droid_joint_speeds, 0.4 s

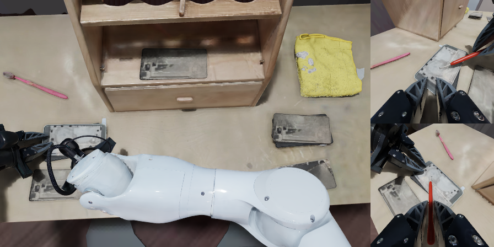R joints -30 -93 -1 -76 98 40 -44, 392 235 51, 33 42 -85, 75 -66 -3, 11. L joints 78 -38 -73 -64 -19 1 -62, 448 349 19, 43 -61 -67, -83 -56 -1, 19. Camera 234 8 835, 30 -3 -96, -4 -100 2

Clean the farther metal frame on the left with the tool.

[0.05, 0.19, 0.02, -0.30, 0.36, 0.11, -0.47, 1.00, 0.00, 0.00, 0.00, 0.00, 0.00, 0.00, 0.00, 0.77]
